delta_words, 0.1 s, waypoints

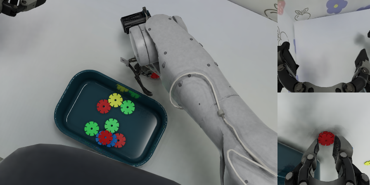R 40 1017 246, 0 100 1, 95 0 31, 30. L -236 794 380, 48 58 66, 80 3 -60, 121. Camera 1037, 0 98 18, 100 0 0

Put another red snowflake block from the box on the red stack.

R right 1 down 1 away 1 tipaway 0 close 6
